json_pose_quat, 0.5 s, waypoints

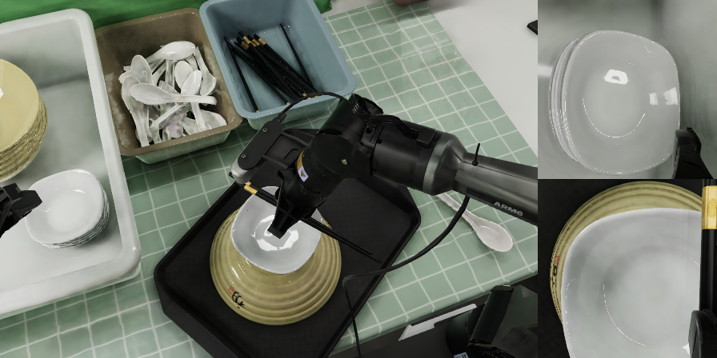R 241 -84 154, 13 19 -97, 65 -75 -6, 11. L 355 268 167, 53 -46 -71, 3 -83 56, 20. Camera 7 21 749, 43 -14 -89, -31 -95 0
{"right": {"position": [0.241, -0.084, 0.154], "rotation": [0.069, -0.932, -0.343, -0.097], "gripper": 0.011}, "left": {"position": [0.355, 0.268, 0.167], "rotation": [0.276, 0.920, 0.094, 0.261], "gripper": 0.020}}

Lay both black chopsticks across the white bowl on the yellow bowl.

{"right": {"position": [0.244, -0.060, 0.146], "rotation": [0.067, -0.932, -0.340, -0.108], "gripper": 0.000}}
